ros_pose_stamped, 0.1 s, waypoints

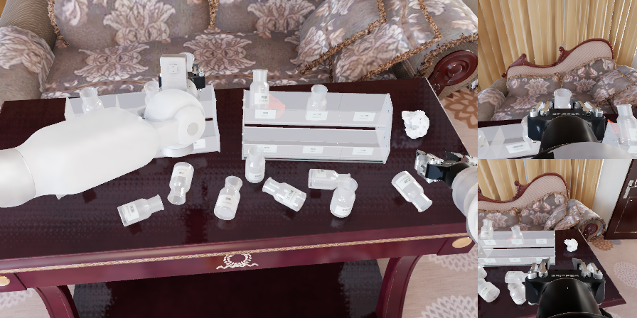R 551 -388 202, 84 -8 -53, -9 -100 0, 53. L 813 80 205, 94 0 -34, 0 -100 0, 34. Camera -3 -11 838, 65 -2 -76, -2 -100 1
right_pose: {position: {x: 0.5513, y: -0.3884, z: 0.2019}, orientation: {x: 0.874, y: -0.038, z: 0.483, w: 0.023}}
right_gripper: {position: 0.0528}
left_pose: {position: {x: 0.8128, y: 0.0798, z: 0.2047}, orientation: {x: -0.819, y: 0.000, z: -0.574, w: 0.002}}
left_gripper: {position: 0.0343}

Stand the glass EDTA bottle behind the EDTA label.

right_pose: {position: {x: 0.5522, y: -0.3886, z: 0.2015}, orientation: {x: 0.874, y: -0.038, z: 0.484, w: 0.022}}
right_gripper: {position: 0.0535}
left_pose: {position: {x: 0.8143, y: 0.0782, z: 0.1998}, orientation: {x: -0.818, y: 0.004, z: -0.576, w: -0.001}}
left_gripper: {position: 0.0000}
